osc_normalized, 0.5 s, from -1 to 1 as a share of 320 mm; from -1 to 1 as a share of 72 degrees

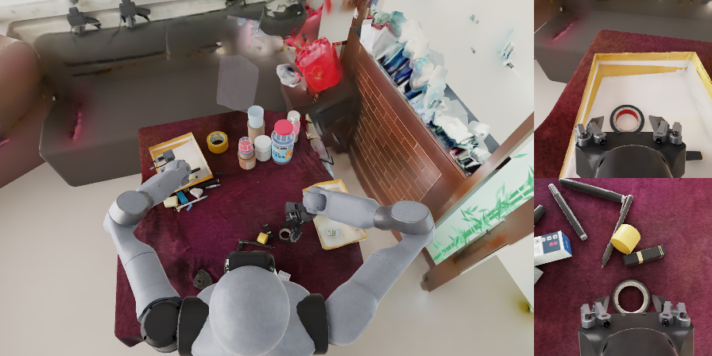R 420 -126 16, -4 34 -94, 99 10 0, 70. L 774 397 43, 61 31 -73, 45 -89 0, 75. Camera -128 -25 1313, 54 -2 -84, -3 -100 0

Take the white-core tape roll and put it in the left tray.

[0.002, 0.004, 0.007, 0.004, 0.001, -0.001, 0.00, -0.037, -0.017, 0.242, -0.001, -0.001, 0.002, -0.70]
